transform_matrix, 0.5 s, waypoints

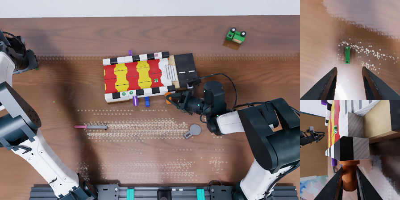R 344 -25 43, 39 84 -39, 4 -43 -90, 20. L 492 531 65, 47 18 -87, 34 -94 -1, 41. Camera 54 30 794, 35 2 -93, 0 -100 -2
right matrix: 0.922 0.036 0.385 0.344 -0.333 -0.434 0.837 -0.025 0.197 -0.900 -0.388 0.043; gripper: 0.020
left matrix: 0.815 0.344 0.466 0.492 0.295 -0.939 0.177 0.531 0.498 -0.007 -0.867 0.065; gripper: 0.041

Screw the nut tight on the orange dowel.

right matrix: 0.943 0.041 0.331 0.330 -0.284 -0.423 0.860 -0.021 0.175 -0.905 -0.387 0.042; gripper: 0.019
left matrix: 0.817 0.337 0.469 0.491 0.286 -0.941 0.179 0.531 0.501 -0.012 -0.865 0.066; gripper: 0.042
